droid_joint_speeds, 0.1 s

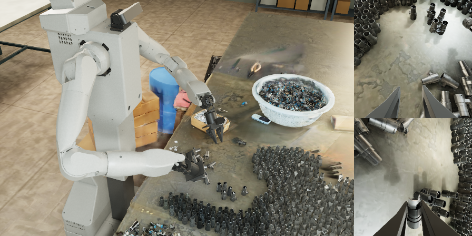R joints -29 -56 57 100 12 -5 33, 567 -170 80, 43 54 -72, 78 18 60, 19. L joints 27 43 -51 -106 48 46 -2, 571 53 130, 49 -51 -71, -72 -69 -1, 30. Camera 899 -1446 1310, -29 77 -56, 94 35 0

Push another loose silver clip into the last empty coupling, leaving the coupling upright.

[0.29, 0.00, -0.21, 0.00, -0.45, -0.02, -0.49, 0.84, 0.00, 0.00, 0.00, 0.00, 0.00, 0.00, 0.00, 0.65]
